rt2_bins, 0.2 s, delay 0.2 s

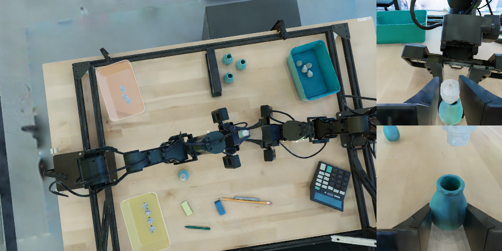R 33 -75 25, 9 88 -47, 100 -10 0, 28. L 37 -51 107, 9 -91 -39, -100 -9 -2, 19. Camera 34 131 1009, 6 -1 -100, -15 -99 0

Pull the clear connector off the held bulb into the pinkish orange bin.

0 128 128 128 128 128 128 206 136 149 129 137 130 145 236
